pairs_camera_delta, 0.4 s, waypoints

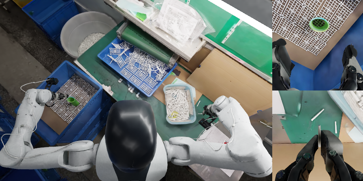R 479 152 999, 2 30 95, -73 -65 22, 4. L -555 40 1077, 3 3 100, 100 4 -3, 91. Camera 1124, -2 -31 -95

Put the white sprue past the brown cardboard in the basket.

R: position x=-110 y=-46 z=+47 rotation rx=-0.5 ry=-1.2 rz=-1.6 grip=-3 | L: position x=+0 y=+0 z=+0 grip=+1
